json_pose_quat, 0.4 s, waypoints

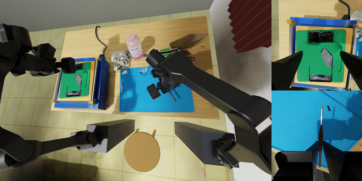R 276 -79 60, -2 -2 -100, 51 -86 1, 8. L 335 394 188, 25 6 -97, 7 -100 -5, 85. Camera 145 -25 601, 21 18 -96, 4 -98 -18
{"right": {"position": [0.276, -0.079, 0.060], "rotation": [0.009, 0.965, 0.263, -0.012], "gripper": 0.008}, "left": {"position": [0.335, 0.394, 0.188], "rotation": [0.027, -0.991, -0.031, -0.125], "gripper": 0.085}}

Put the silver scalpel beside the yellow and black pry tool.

{"right": {"position": [0.250, -0.234, 0.057], "rotation": [0.010, 0.999, 0.036, -0.012], "gripper": 0.000}, "left": {"gripper": 0.086}}
